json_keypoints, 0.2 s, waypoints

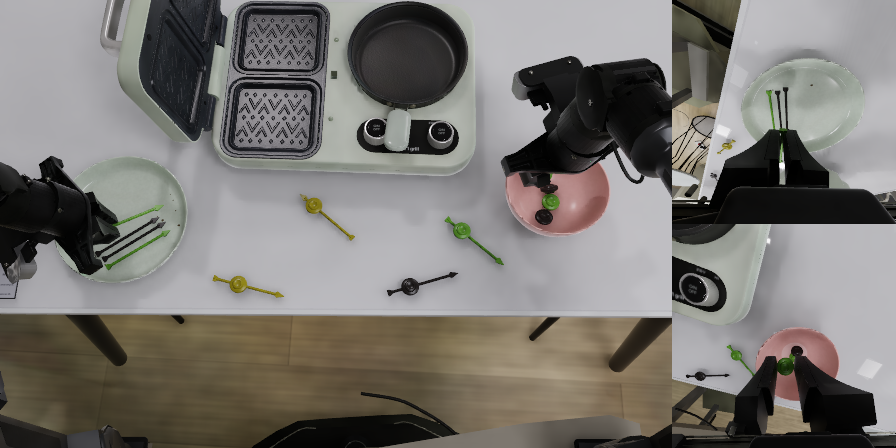R 350 -230 86, 11 6 -99, 30 -95 -2, 20. L 287 317 67, 14 -26 -95, 89 45 1, 2. Camera 2 -4 857, 34 4 -94, 0 -100 -4
{"right": {"points": [336.2, -237.0, 204.7, 343.8, -211.5, 86.0, 355.6, -249.3, 85.2]}, "left": {"points": [270.1, 348.8, 181.9, 297.0, 322.3, 67.5, 277.2, 312.3, 67.3]}}

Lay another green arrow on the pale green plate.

{"right": {"points": [340.2, -243.6, 190.3, 344.6, -224.1, 70.8, 353.2, -255.6, 70.5]}, "left": {"points": [271.8, 365.6, 160.9, 299.8, 339.1, 46.8, 282.7, 328.7, 46.8]}}
